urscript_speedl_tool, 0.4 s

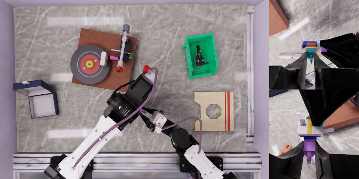R 17 757 -89, -86 12 50, 51 2 86, 20. L -4 716 -54, 22 97 10, 85 -14 -51, 13. Camera 856, -1 100 0, 100 1 0

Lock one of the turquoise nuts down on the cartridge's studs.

speedl(in_tool([-0.002, -0.001, 0.000, 0.01, 0.00, 0.00]), a=5) # right
rq_move(255) # right
speedl(in_tool([-0.001, 0.001, 0.007, 0.00, 0.00, 0.00]), a=5) # left
rq_move(255) # left
